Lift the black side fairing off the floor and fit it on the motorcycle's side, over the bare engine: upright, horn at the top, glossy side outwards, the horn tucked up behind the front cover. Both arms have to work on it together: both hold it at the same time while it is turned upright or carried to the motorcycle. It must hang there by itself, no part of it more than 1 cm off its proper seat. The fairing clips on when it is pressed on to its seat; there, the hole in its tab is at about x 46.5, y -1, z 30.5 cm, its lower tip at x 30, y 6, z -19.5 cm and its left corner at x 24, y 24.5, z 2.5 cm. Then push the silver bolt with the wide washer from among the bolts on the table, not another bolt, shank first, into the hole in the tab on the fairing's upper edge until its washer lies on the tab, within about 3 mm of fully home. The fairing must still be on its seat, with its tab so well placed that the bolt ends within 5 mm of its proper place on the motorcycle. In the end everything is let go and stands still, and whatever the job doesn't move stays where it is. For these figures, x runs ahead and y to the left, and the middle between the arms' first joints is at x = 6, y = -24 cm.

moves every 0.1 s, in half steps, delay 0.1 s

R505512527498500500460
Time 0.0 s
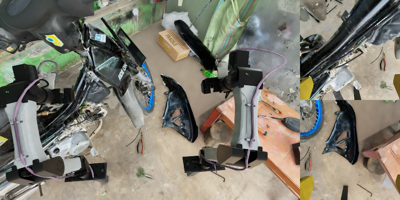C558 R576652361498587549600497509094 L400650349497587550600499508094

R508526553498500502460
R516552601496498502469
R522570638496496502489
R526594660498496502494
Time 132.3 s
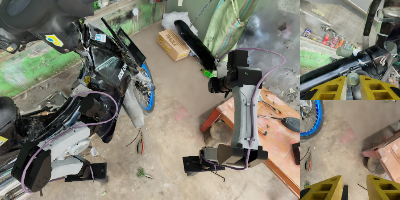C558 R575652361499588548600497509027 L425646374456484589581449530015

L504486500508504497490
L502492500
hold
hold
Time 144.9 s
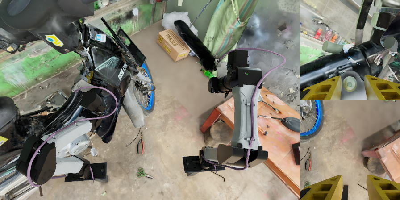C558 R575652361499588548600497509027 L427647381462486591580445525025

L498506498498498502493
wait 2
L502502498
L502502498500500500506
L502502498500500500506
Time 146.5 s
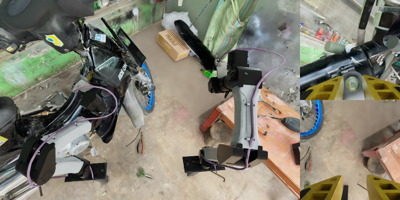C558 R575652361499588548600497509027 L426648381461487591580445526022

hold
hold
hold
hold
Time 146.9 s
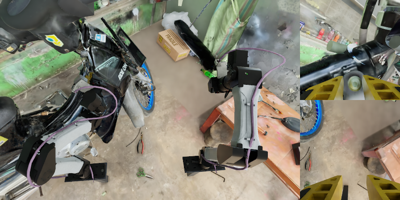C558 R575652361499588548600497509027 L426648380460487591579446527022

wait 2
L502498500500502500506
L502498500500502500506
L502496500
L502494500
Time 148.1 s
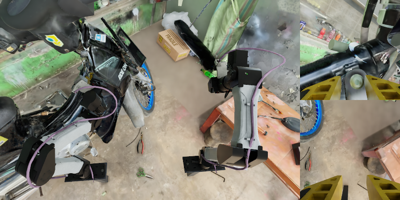C558 R575652361499588548600497509027 L426649380460489591580447528027

L498476480
L498468480508500497500
L495464477511500495500
L494466481511500495500
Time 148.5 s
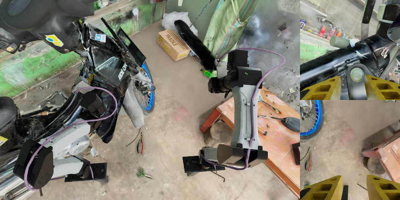C558 R575652361499588548600497509027 L426650379461491592581449529027

L492466483511498495500
L493468487511498495500
L493470487509498495500
L493470487511498495500
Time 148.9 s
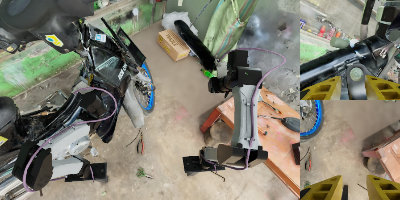C558 R575652361499588548600497509027 L426649378462491592581449529027

L491468487511498495500
L493470489511498495500
L493476491508498497500
L496484496506498497500
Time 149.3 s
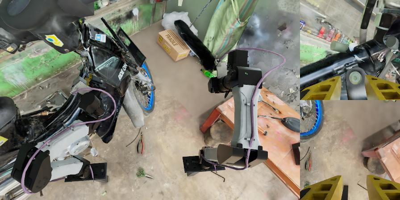C558 R575652361499588548600497509027 L426647377461489592580447528027

L498490498
L500492500
L500494500
L500496502
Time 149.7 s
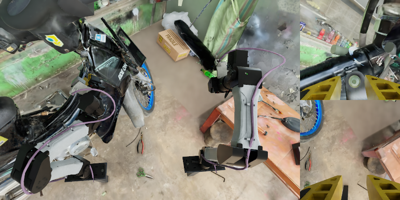C558 R575652361499588548600497509027 L425646376461488591580446527027

hold
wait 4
L500496502506496503483
L500496502511492505483
L500498504515490506491
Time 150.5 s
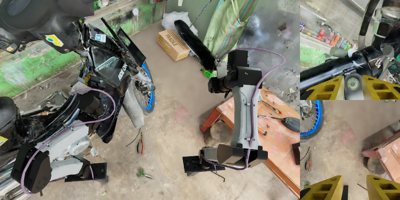C558 R575652361499588548600497509027 L425644376460485590579445526016

L499506506513488506500
L498510504507492505500
L498514502504494502500
L498516504
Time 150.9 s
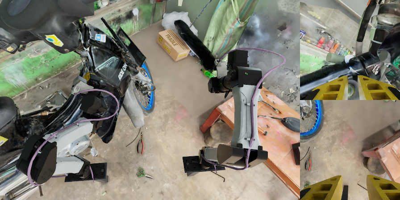C558 R575652361499588548600497509027 L425643377456478587579445526011

L499522508
L503528510496498504500
L501528512494498503500
L501526512494498503500
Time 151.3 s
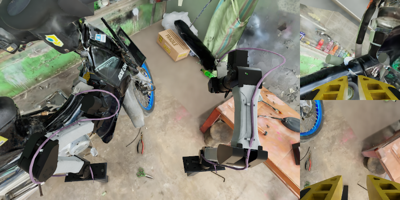C558 R575652361499588548600497509027 L426643378456477587579444525011

L501524512494500503500
L501524512
L503524512
L503524512
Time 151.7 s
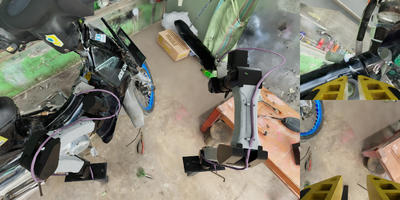C558 R575652361499588548600497509027 L426644379456477587579444526011

L502524514
L504524515
L504528517
L504526515494500503500
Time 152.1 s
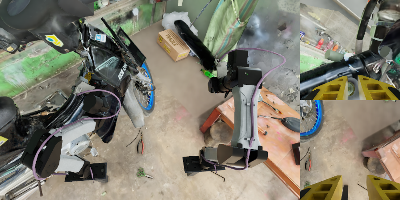C558 R575652361499588548600497509027 L426645379456476586579444525011

L502526514493500505500
L503526512491500505500
L503526512491500505500
L503528512489500507500
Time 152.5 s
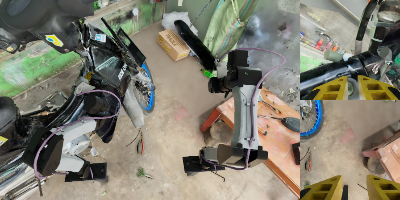C558 R575652361499588548600497509027 L426645379455475586578443524011

L503528512489500507500
L503526512489500505500
L501520508491500505500
L501518508491500505500
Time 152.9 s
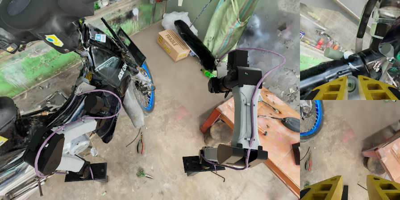C558 R575652361499588548600497509027 L427646380455476586579443525011

L500512504493500505500
L500506500494500503500
L498502496494500503500
L499496492494502503500
L498494486496502504500
L498492482
